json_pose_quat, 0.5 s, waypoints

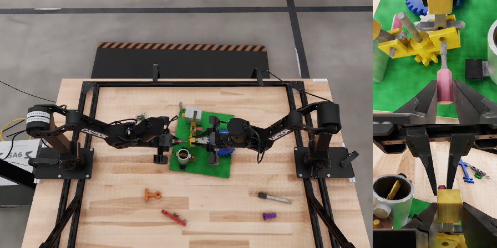R 67 -4 88, 12 94 -32, 96 -3 28, 18. L 76 70 58, 19 -75 -63, -94 3 -33, 11. Camera -306 25 1042, 42 0 -91, 0 -100 -1
{"right": {"position": [0.067, -0.004, 0.088], "rotation": [0.314, -0.522, -0.622, -0.491], "gripper": 0.018}, "left": {"position": [0.076, 0.070, 0.058], "rotation": [0.182, 0.577, -0.696, 0.387], "gripper": 0.011}}

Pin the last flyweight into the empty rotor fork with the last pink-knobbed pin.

{"right": {"position": [0.067, -0.005, 0.085], "rotation": [0.314, -0.523, -0.626, -0.486], "gripper": 0.002}, "left": {"position": [0.075, 0.070, 0.058], "rotation": [0.185, 0.577, -0.695, 0.386], "gripper": 0.000}}
